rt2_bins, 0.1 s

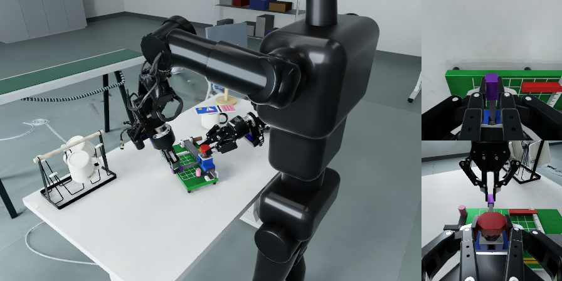R 305 58 106, 42 82 -38, 89 -45 2, 43. L 354 163 68, -10 -24 -97, 90 -43 1, 16. Camera -257 801 704, 50 -69 -52, -81 -59 0

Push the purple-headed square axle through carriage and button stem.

0 128 128 128 128 128 128 255 127 127 128 128 128 128 255
